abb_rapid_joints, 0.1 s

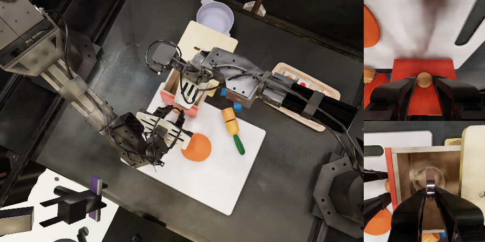R joints -9 30 -14 2 59 -8, 65 69 87, 1 25 -97, 100 -1 1, 11. L joints -22 27 11 41 76 50, -1 73 57, 67 0 -74, 0 100 0, 24. Camera -137 -9 707, 18 8 -98, 43 -90 0
T_ROB_R: MoveAbsJ [-8.7,30.4,-14.2,2.3,59.2,-7.5], vmax, fine, tool0;
T_ROB_R: g_MoveTo 10.5;
T_ROB_L: MoveAbsJ [-21.7,27.2,10.7,40.6,75.7,49.8], vmax, fine, tool0;
T_ROB_L: g_MoveTo 23.6;

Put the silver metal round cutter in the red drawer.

T_ROB_R: MoveAbsJ [-8.7,29.9,-14.1,2.5,59.1,-7.6], vmax, fine, tool0;
T_ROB_R: g_MoveTo 0.0;
T_ROB_L: g_MoveTo 0.0;
